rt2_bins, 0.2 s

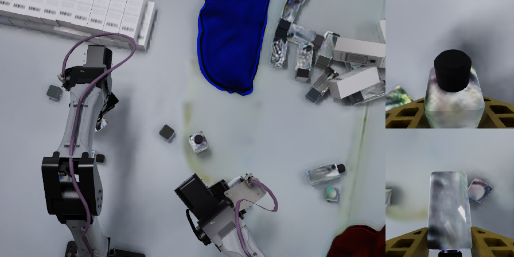R 206 -63 116, 35 -17 -92, -69 -71 -13, 34. L 359 311 59, -11 26 -96, 76 -60 -25, 34. Camera 146 10 1259, 18 3 -98, 17 -98 0

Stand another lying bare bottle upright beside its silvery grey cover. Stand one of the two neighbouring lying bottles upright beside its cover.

0 129 130 133 145 143 126 255 129 128 133 151 118 132 255
